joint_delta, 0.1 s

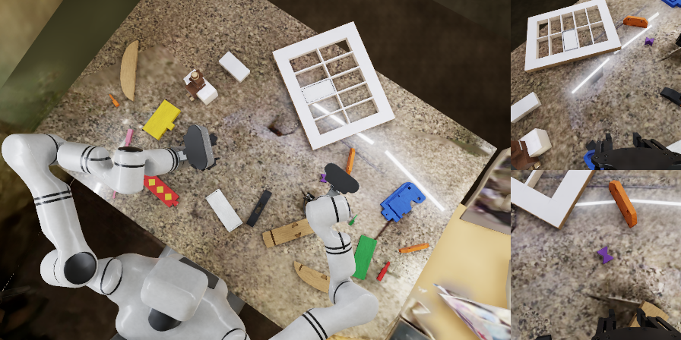R joints 62 81 -108 -75 -113 -104 232, 400 -214 70, 8 -3 -100, -17 -99 2, 35. L joints -65 -55 114 112 94 81 -201, 380 124 177, 40 -22 -89, -74 -65 -17, 37. Camera 292 -54 1163, 10 5 -99, 48 -88 1

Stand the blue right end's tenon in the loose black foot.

R488483505522498513472501 L500500500500500500500501
